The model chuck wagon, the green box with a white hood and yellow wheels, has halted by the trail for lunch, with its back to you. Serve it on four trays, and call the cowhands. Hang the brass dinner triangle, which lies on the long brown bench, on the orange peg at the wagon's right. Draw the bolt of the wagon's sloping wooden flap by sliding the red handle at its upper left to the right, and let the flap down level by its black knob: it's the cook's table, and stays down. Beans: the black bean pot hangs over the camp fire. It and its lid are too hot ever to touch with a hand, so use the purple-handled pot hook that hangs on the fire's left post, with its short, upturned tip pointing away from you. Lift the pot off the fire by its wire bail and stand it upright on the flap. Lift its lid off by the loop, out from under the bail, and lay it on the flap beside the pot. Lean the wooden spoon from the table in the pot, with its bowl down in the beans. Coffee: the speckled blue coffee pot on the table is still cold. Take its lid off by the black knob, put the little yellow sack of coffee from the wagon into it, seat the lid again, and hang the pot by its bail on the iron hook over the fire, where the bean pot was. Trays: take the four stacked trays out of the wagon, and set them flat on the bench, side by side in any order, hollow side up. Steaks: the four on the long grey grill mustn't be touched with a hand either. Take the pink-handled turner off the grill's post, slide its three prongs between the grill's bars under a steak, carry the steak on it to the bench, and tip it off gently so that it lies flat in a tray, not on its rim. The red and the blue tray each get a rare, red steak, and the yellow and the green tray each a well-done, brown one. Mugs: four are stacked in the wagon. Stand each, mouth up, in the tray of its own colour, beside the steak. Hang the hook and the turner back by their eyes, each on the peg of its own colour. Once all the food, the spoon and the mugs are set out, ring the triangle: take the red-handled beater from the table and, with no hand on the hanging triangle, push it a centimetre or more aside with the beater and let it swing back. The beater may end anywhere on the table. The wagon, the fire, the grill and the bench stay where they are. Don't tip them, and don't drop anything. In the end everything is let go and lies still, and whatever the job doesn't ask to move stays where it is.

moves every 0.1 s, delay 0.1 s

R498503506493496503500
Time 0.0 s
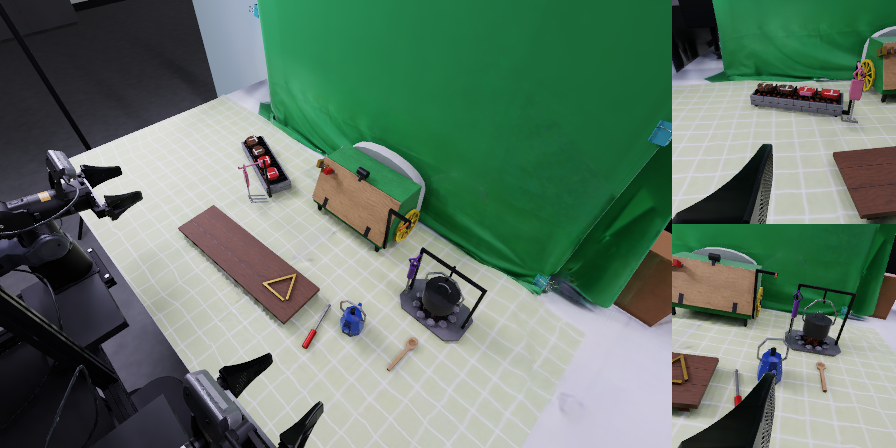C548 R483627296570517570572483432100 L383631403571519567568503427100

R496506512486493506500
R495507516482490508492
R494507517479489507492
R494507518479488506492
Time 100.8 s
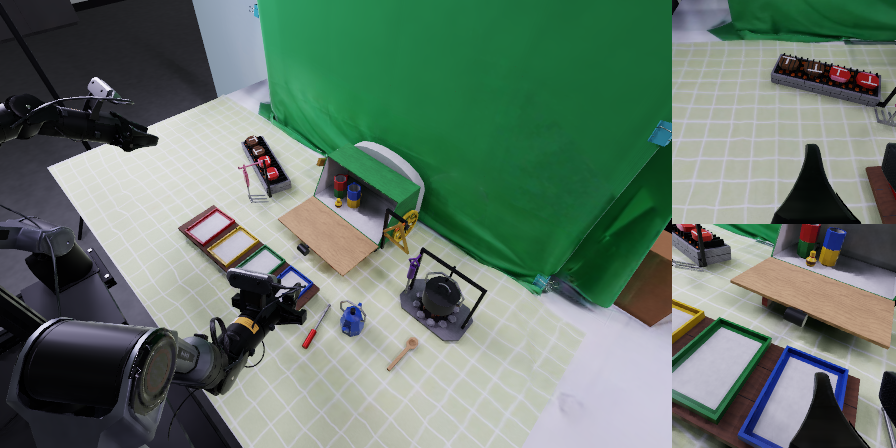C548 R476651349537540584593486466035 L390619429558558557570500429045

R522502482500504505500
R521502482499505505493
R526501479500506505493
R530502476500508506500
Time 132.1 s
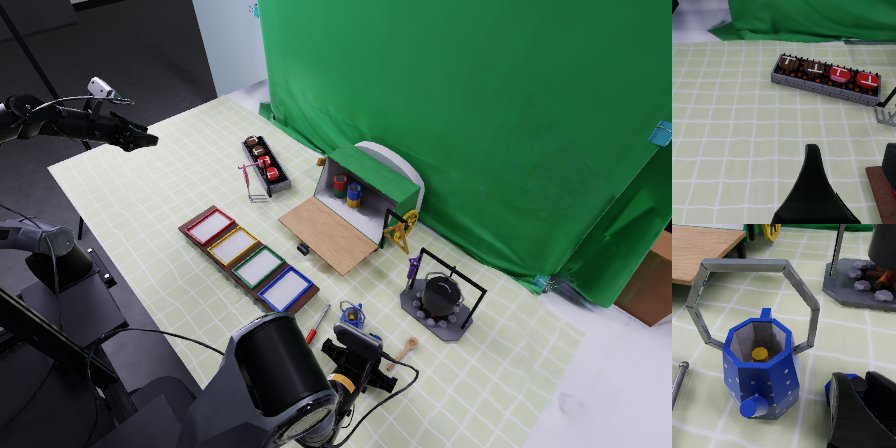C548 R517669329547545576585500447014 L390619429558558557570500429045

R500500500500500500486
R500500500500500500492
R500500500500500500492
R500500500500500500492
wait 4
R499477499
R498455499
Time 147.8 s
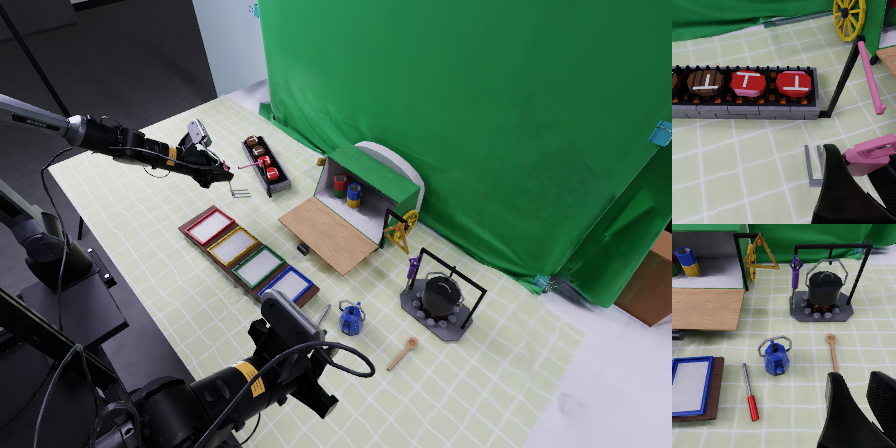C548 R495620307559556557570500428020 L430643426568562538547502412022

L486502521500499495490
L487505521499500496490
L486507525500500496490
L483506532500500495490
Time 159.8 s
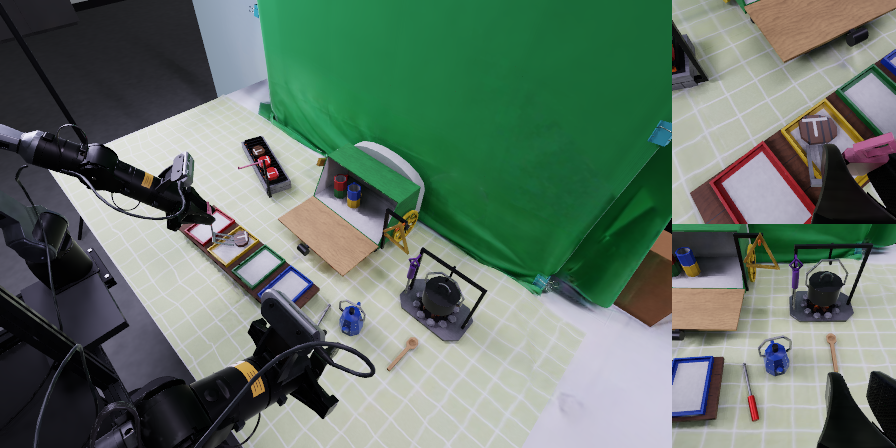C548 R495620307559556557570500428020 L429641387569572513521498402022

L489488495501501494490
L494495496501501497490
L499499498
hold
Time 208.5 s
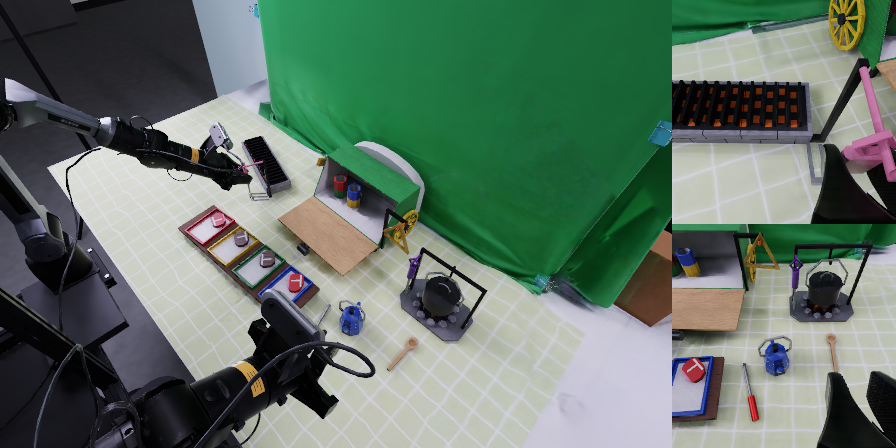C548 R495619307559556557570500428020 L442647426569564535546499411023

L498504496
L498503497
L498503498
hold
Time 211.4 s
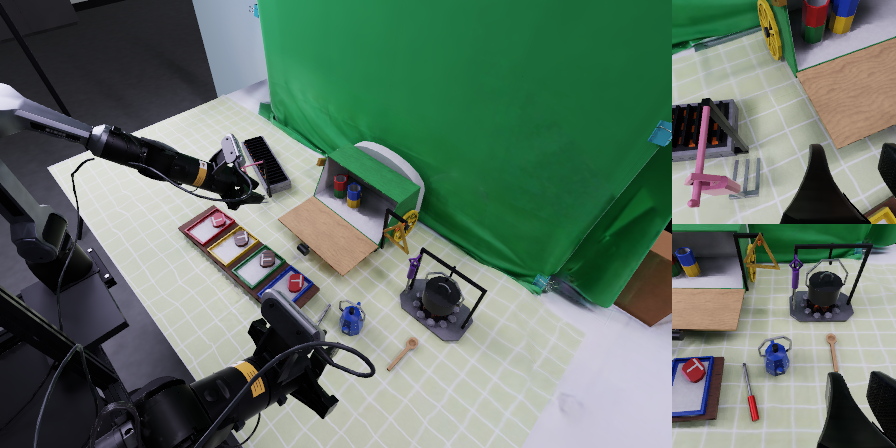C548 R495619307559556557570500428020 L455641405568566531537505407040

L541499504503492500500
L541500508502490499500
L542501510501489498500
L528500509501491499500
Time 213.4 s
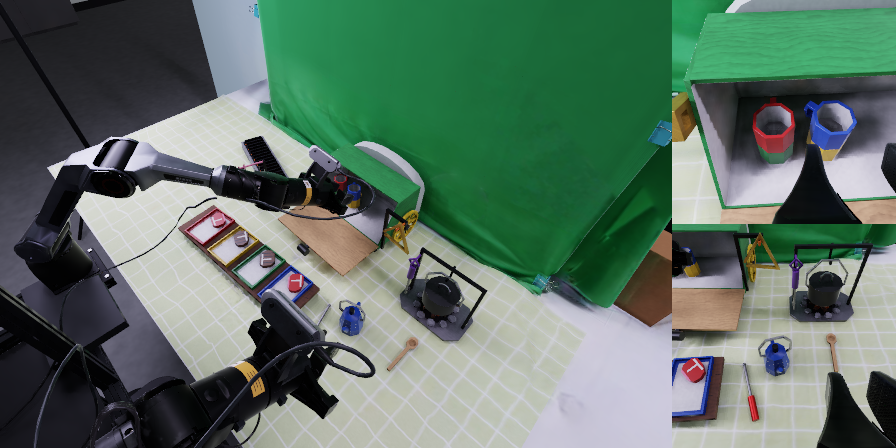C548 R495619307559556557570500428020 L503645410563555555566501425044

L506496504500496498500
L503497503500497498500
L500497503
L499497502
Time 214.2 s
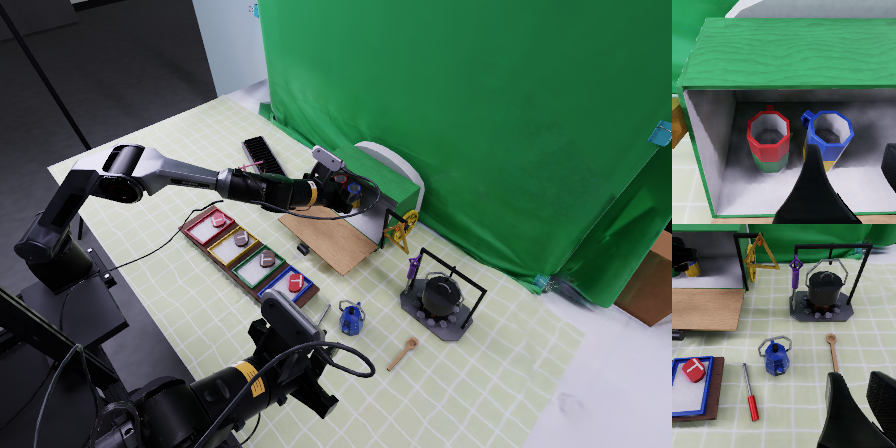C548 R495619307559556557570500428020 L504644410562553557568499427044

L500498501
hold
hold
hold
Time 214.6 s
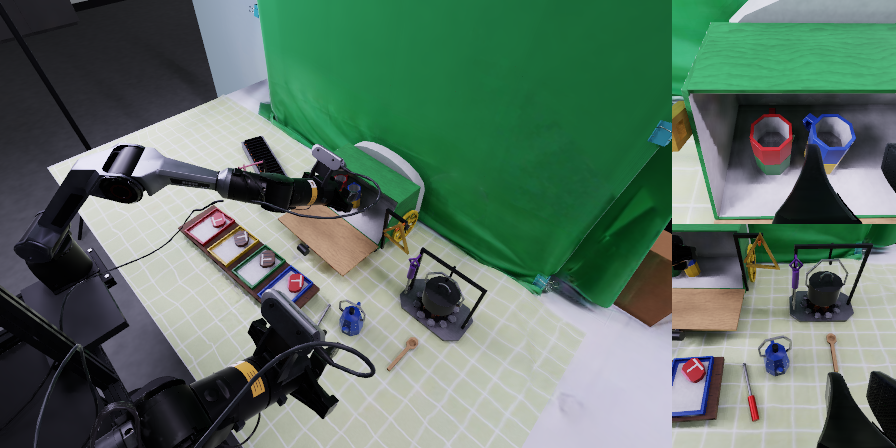C548 R495619307559556557570500428020 L504644411562553558568499427044

L501510503
L501519507500499501500
L501518506
L502512508
L505504509
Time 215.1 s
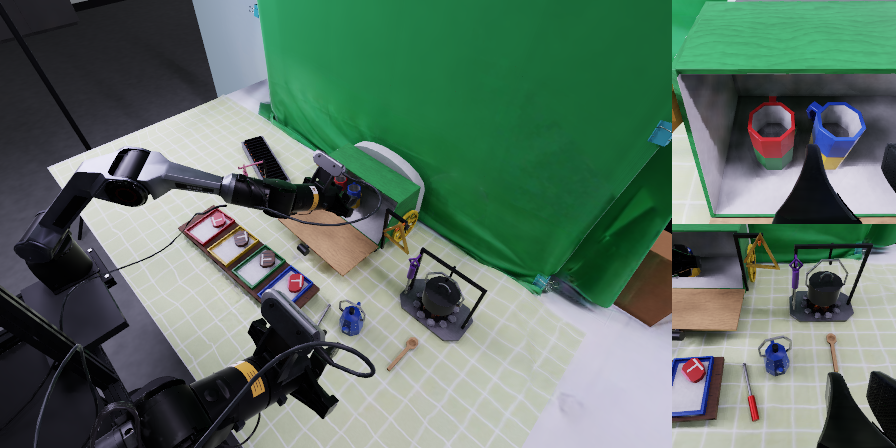C548 R495619307559556557570500428020 L505648411561553559569501428044

L507499511
L507500512
L506502512
L506503511
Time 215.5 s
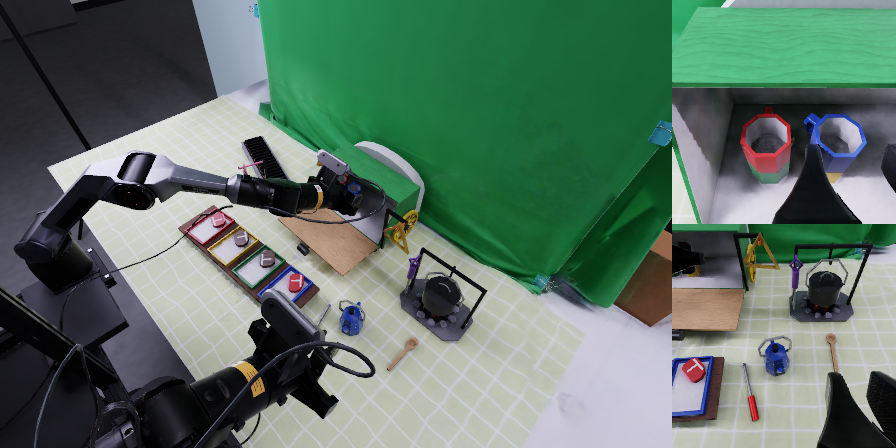C548 R495619307559556557570500428020 L508648413562552559569500428044

L504503510
L501503509
L499502507
L499502506
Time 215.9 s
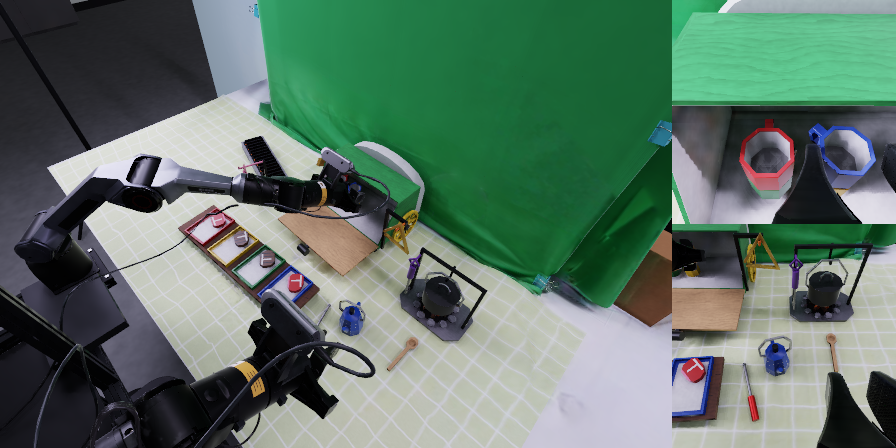C548 R495619307559556557570500428020 L509649415562552559569500427044

L499502505
L499501504
L499502504499500500493
L499501504499500500493
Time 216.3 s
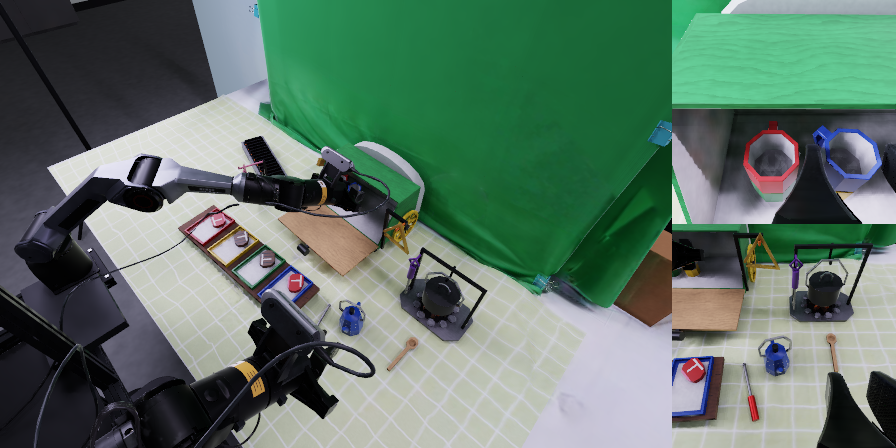C548 R495619307559556557570500428020 L509649416562553559569500428043

L499501503
L498501502
hold
hold
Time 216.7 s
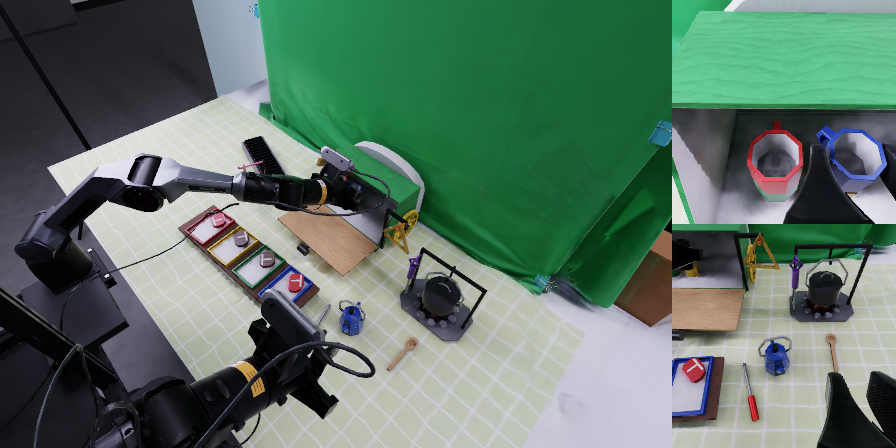C548 R495619307559556557570500428020 L509649416561553559569500428038

L500500499500500500486
L500499499500500500486
L500499500500500500493
L500499500500500500493
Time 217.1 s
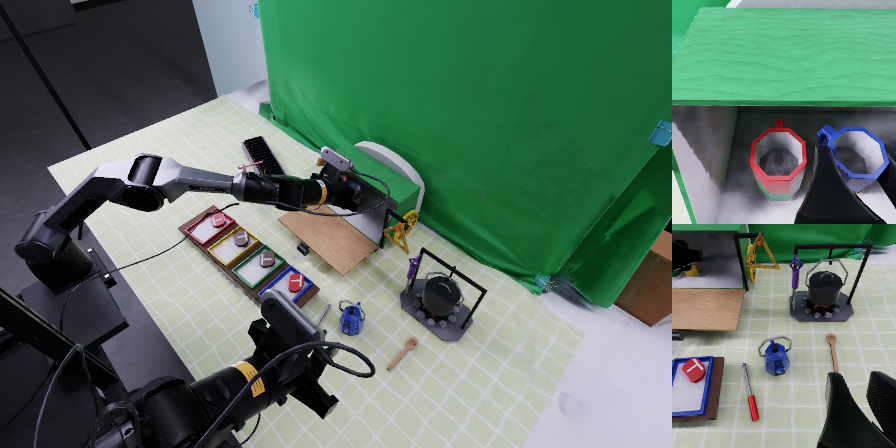C548 R495619307559556557570500428020 L509650417561553559569500428032

L500499500500500500493
L500491500
L500484500
L500485500
L500486501
L500490502
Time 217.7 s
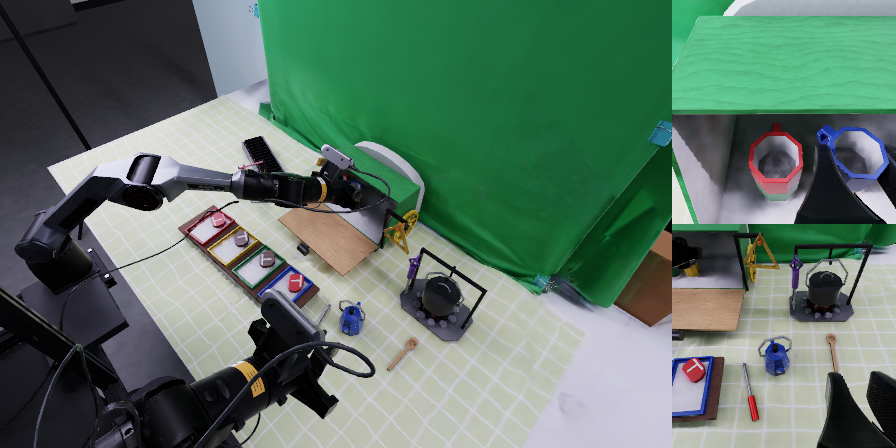C548 R495619307559556557570500428020 L508648416561554558569500428032

L500492502
L501493501
L501493501
L501494501
L500496501
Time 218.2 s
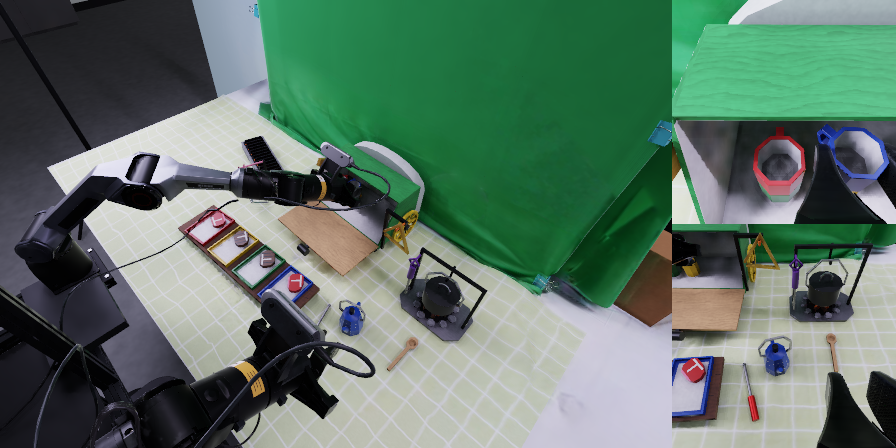C548 R495619307559556557570500428020 L508646417561554558569500428032

L500498500
hold
hold
hold
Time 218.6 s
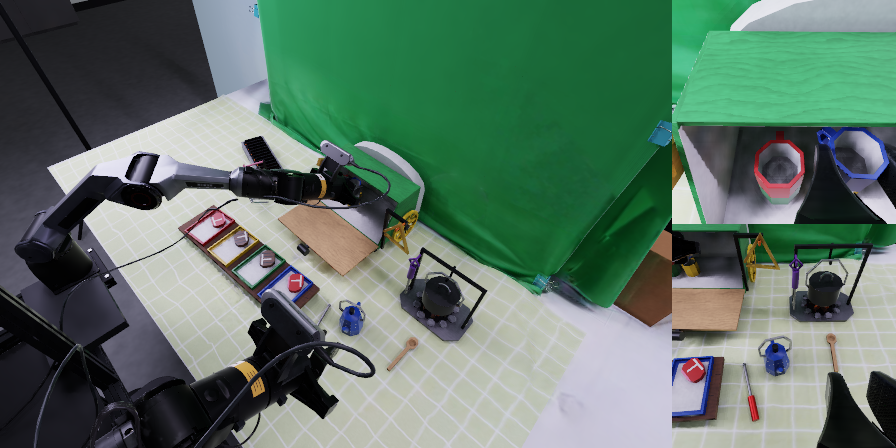C548 R495619307559556557570500428020 L508646417561554559569500428032

L490500489
L480499478
L481500477
L483501468498507501490
L482504463496512504490
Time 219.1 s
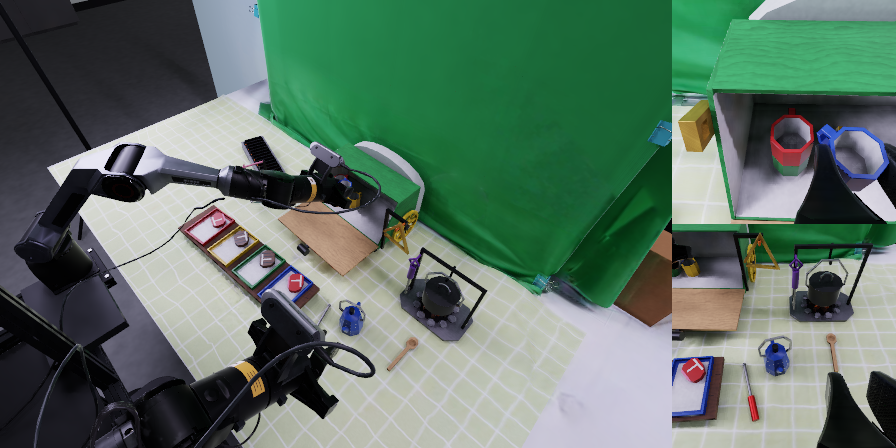C548 R495619307559556557570500428020 L502644413559554560571501429032

L482505465496512505490
L483506462495516506490
L482508458493521507490
L480510455493524507490
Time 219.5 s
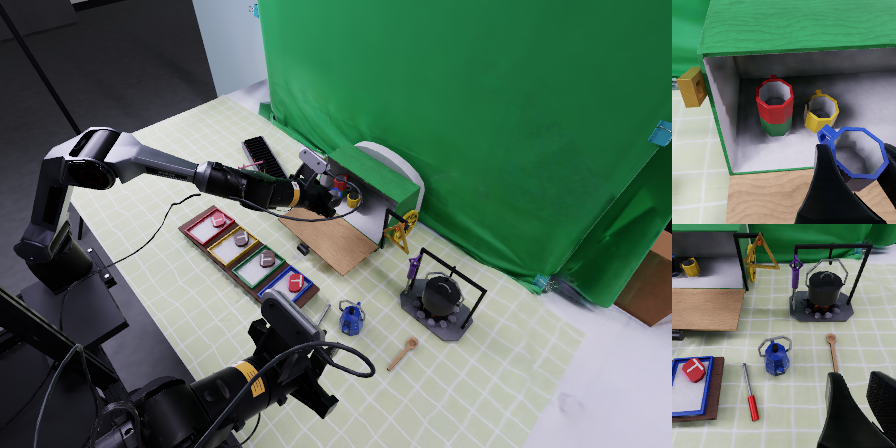C548 R495619307559556557570500428020 L495644403563560549561500421032

L480510453493525506490
L486508465495518503490
L486508465495518502490
L483508461495519500490
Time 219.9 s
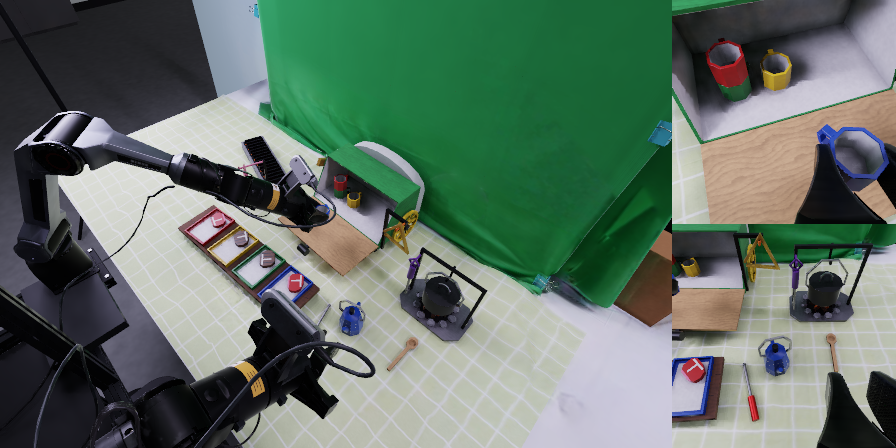C548 R495619307559556557570500428020 L489645392569566530542498409032

L484508464496518500490
L484507462496517498490
L482507459497518497490
L483506461497517497490
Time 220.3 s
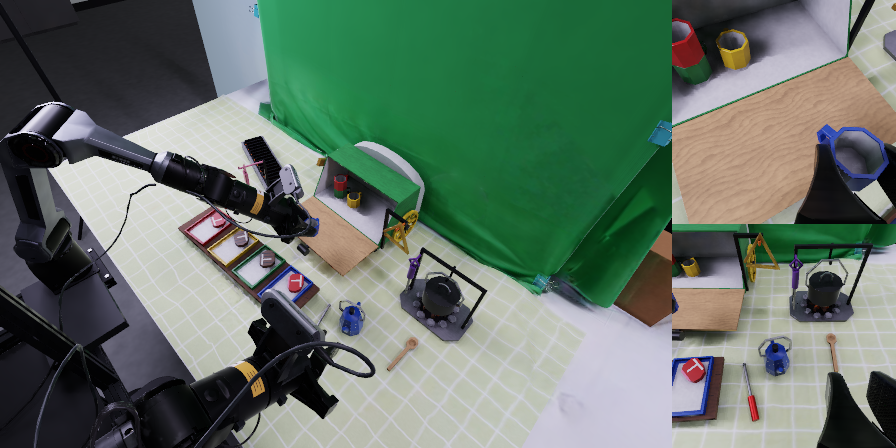C548 R495619307559556557570500428020 L483646383573567515525494403032

L483505459498517496490
L481505458499517494490
L483505462499514495490
L482505461500514493490
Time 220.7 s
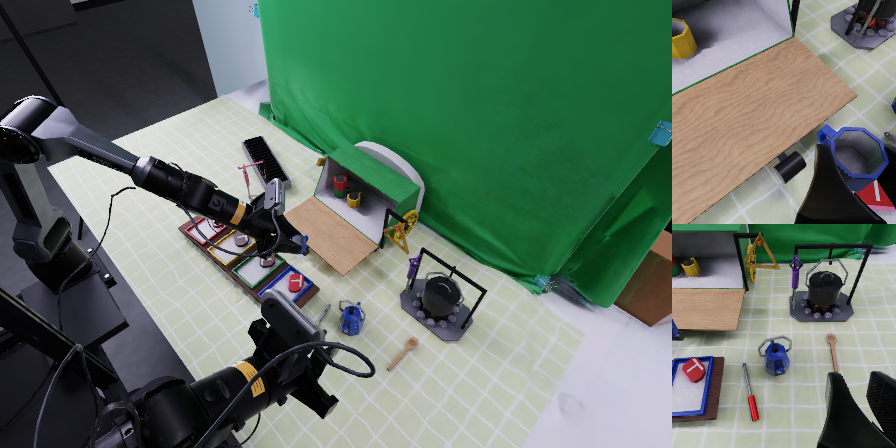C548 R495619307559556557570500428020 L477647371576564501507492401032

L482504462501512492490
L483504465503511492490
L489502477502507494490
L491501481502506495490
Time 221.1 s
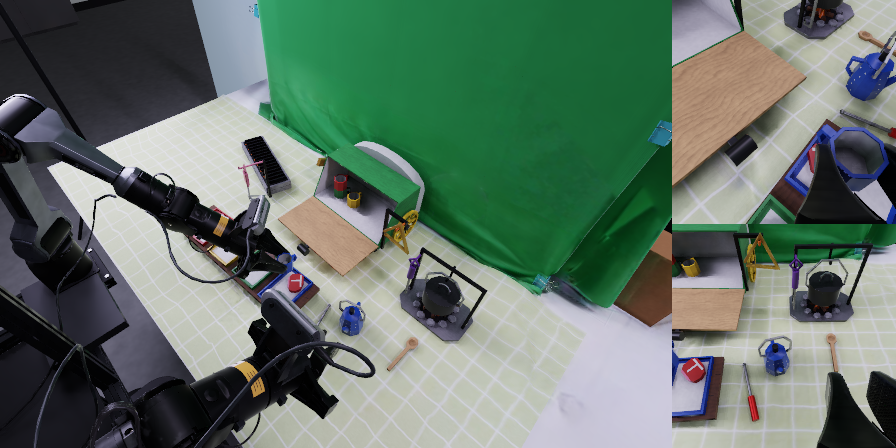C548 R495619307559556557570500428020 L471648361580560491494493400032

L491502482502505495490
L491503482502505495490
L492503484502505496490
L493502487502504497490
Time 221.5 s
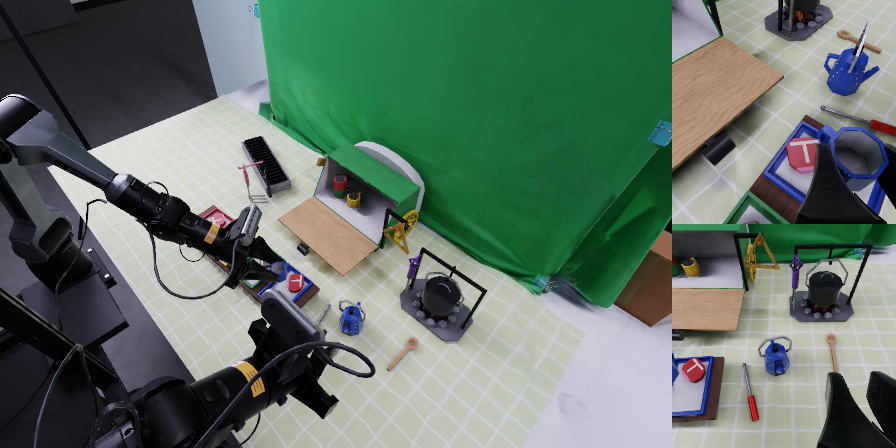C548 R495619307559556557570500428020 L468649356582556488488496401032

L494501488502503497490
L494502488502503497490
L494502489501503497490
L494502489501503497490
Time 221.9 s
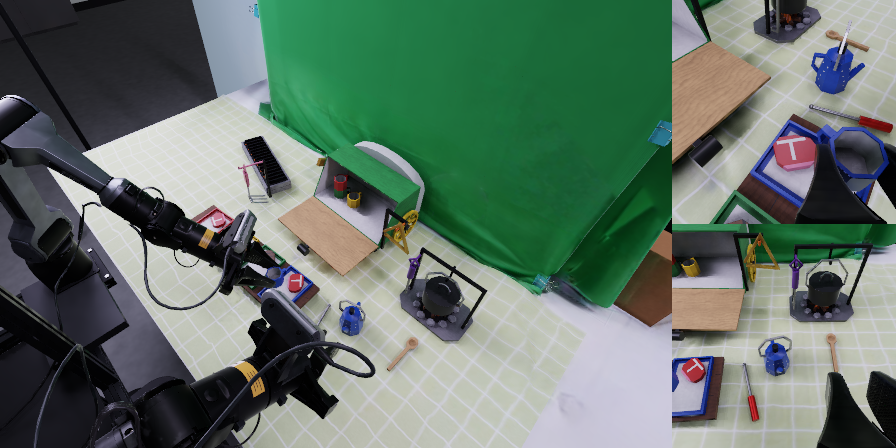C548 R495619307559556557570500428020 L467649353582555486485499401032

L495502492500502497490
L497502494
L498502496
L498502497
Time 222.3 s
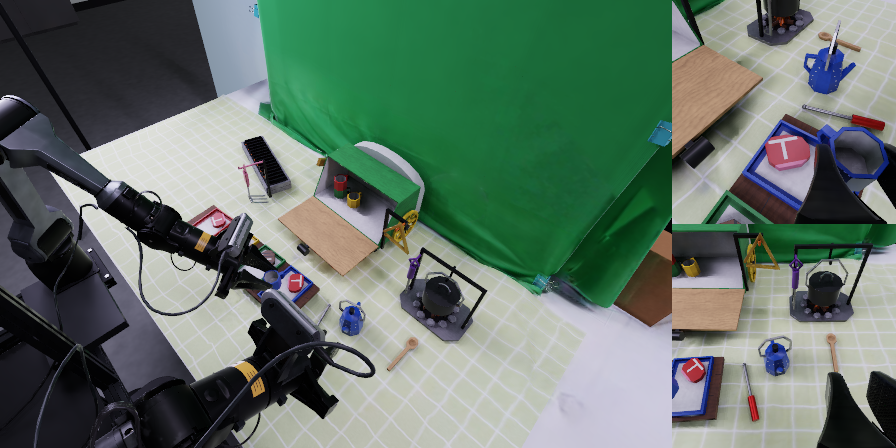C548 R495619307559556557570500428020 L466649351583553485483500401032

L497502497
L497503497
L498502498
hold
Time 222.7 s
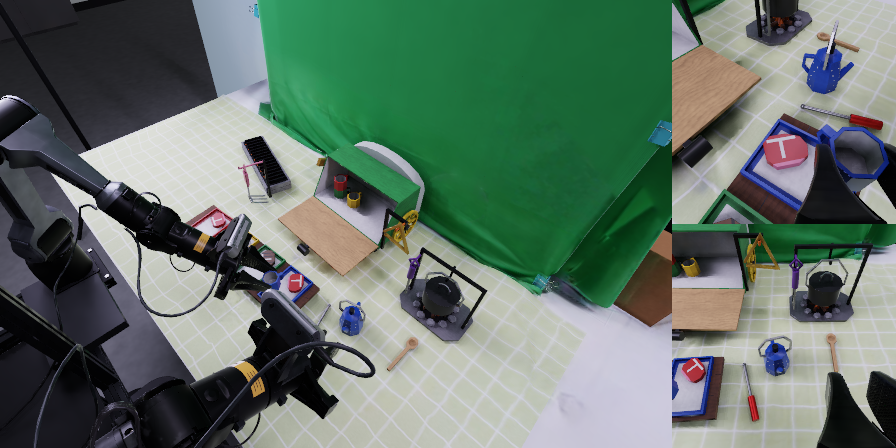C548 R495619307559556557570500428020 L466649351584553485482500402032

hold
hold
hold
L501510500
L502517501
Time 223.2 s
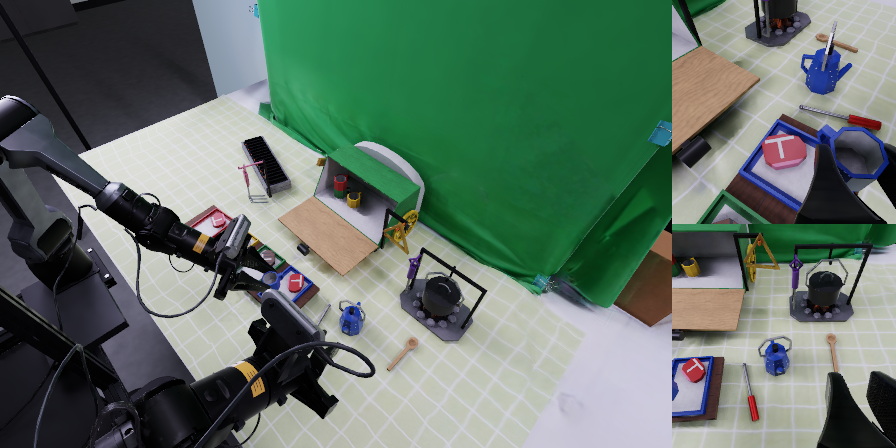C548 R495619307559556557570500428020 L466649350584552485482500402032

L502522502501499501490
L502522502
L502518502
L502514501
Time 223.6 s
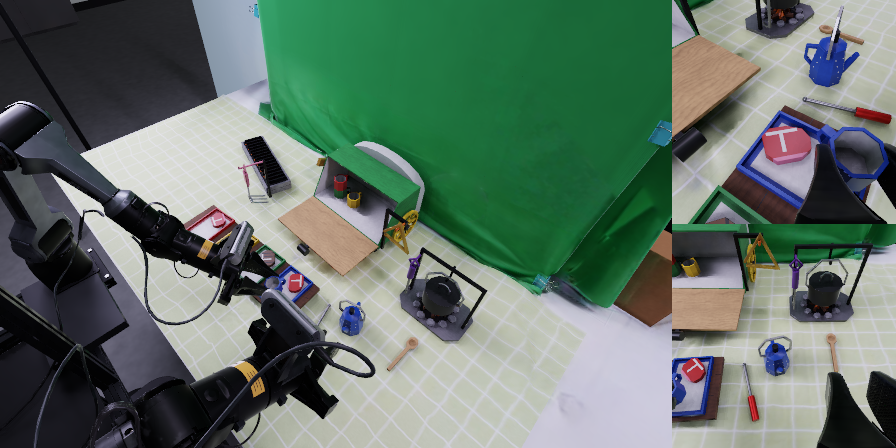C548 R495619307559556557570500428020 L466654351584552486483500401032

L501513501
L500513501
L500513501
L500513501
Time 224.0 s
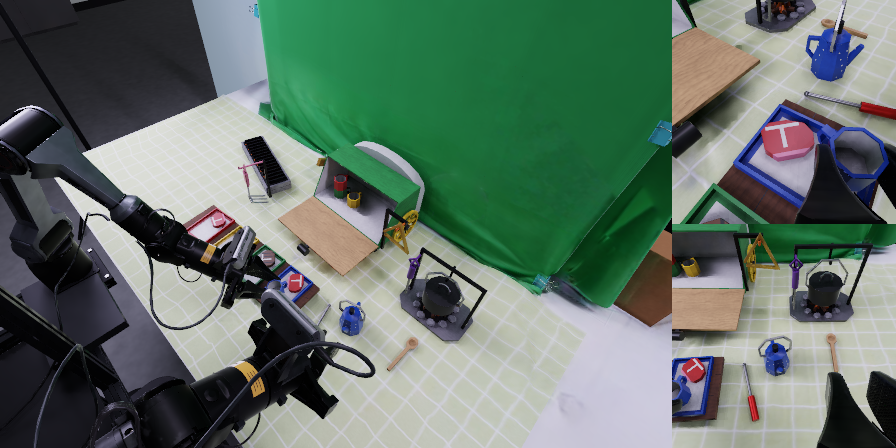C548 R495619307559556557570500428020 L467657351584552486483500401032

L500510501
L499507501
L499505501
L499505501
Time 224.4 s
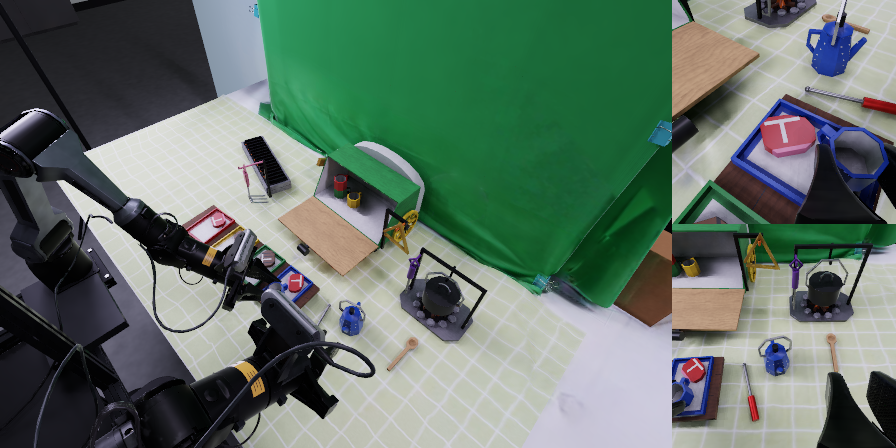C548 R495619307559556557570500428020 L467659351584552486483500401032

L500505501
L500505501
L500503501
L500501501
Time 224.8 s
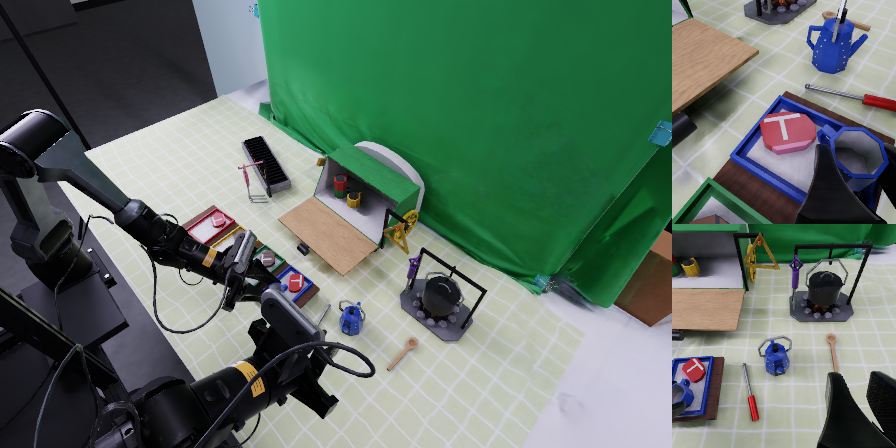C548 R495619307559556557570500428020 L467660351584553486483500401032

hold
hold
L500501501500500500514
L500500501500500500514
L500500500500500500509
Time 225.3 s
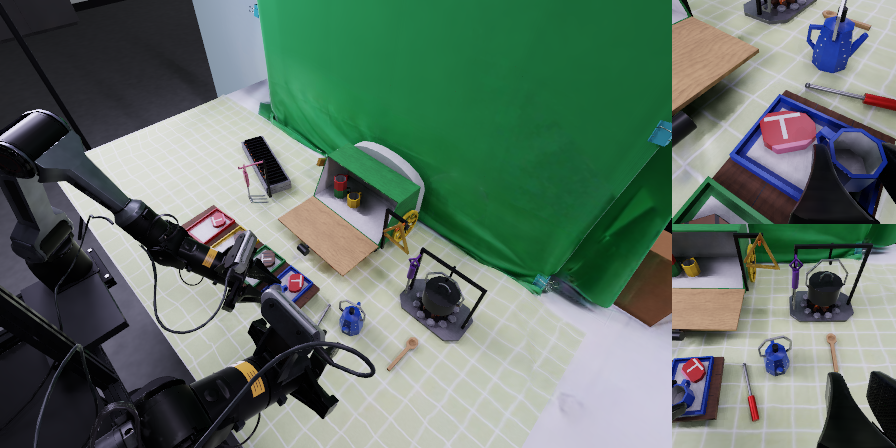C548 R495619307559556557570500428020 L466660351584553486483500401039

hold
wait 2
L500477499
L499454498
L505457513498496503500
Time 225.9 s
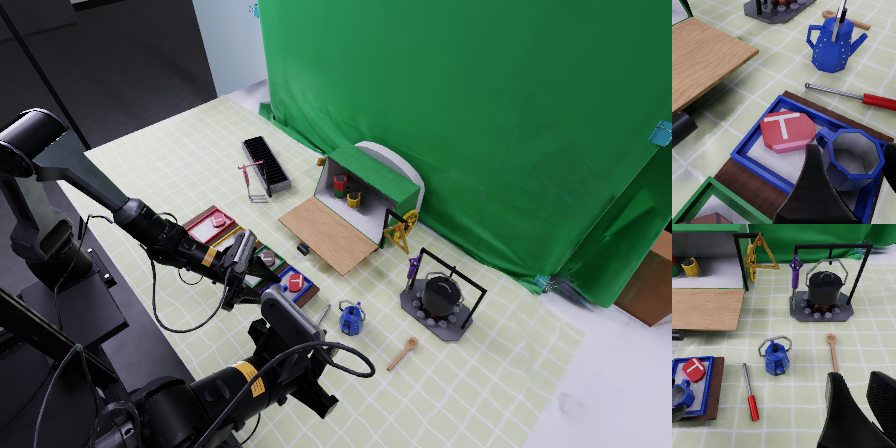C548 R495619307559556557570500428020 L466658351583553486483500401044

L513470527496492505500
L514487533495491506500
L514493537495489507500
L515493538495488507500
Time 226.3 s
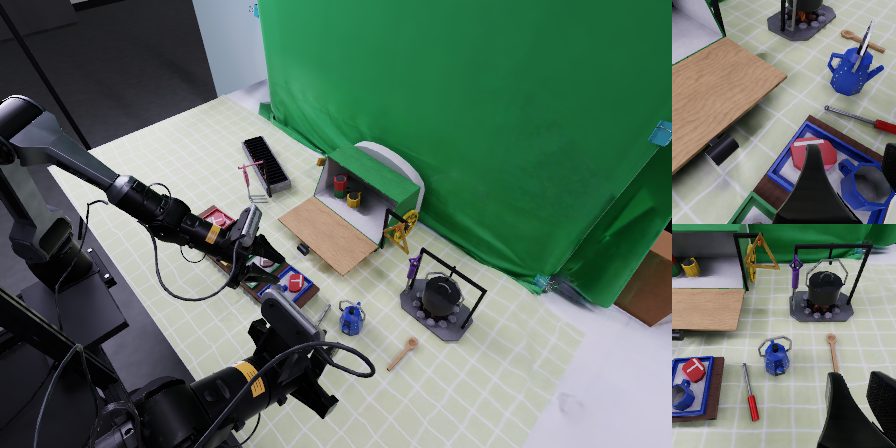C548 R495619307559556557570500428020 L470649358582557490490497401044

L515494535496489506500
L515496536497488506500
L515497539498487507500
L514497536498487506500
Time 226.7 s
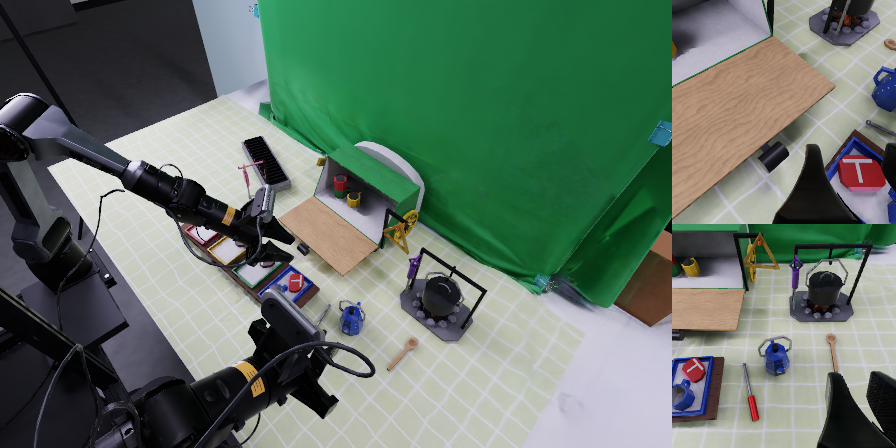C548 R495619307559556557570500428020 L475647370579562498503493400044

L514497537498486506500
L515497539499485506500
L514496537500485505500
L514496539501485504500
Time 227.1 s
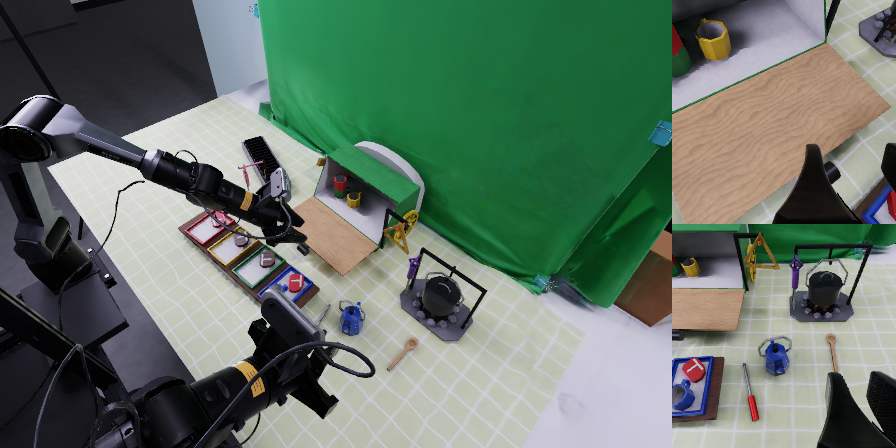C548 R495619307559556557570500428020 L480647382574567509518492402044

L515495541501483504500
L513495538501484503500
L513495539501483503500
L514495541502482502500
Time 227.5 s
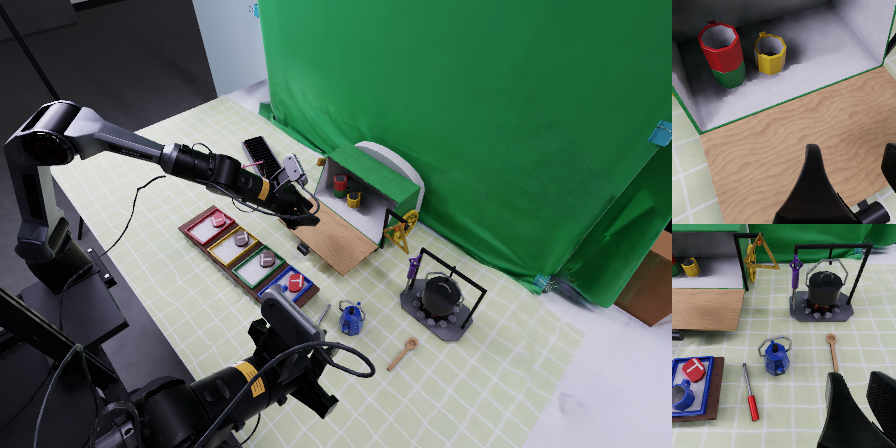C548 R495619307559556557570500428020 L485646394569569522535495406044

L512495536502484501500
L510495536503484500500
L510494534503484500500
L509494531503485499500
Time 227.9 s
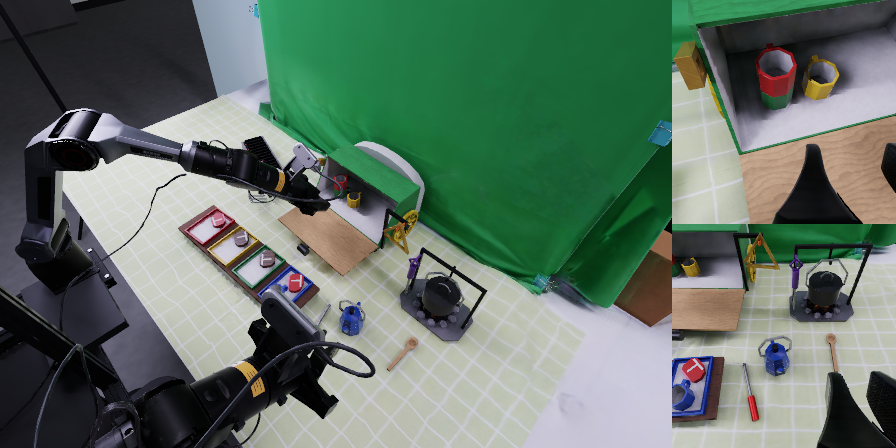C548 R495619307559556557570500428020 L490646406564569535550498413044

L506494523502488500500
L504494519502490499500
L504494518502491499500
L504494517502491498500
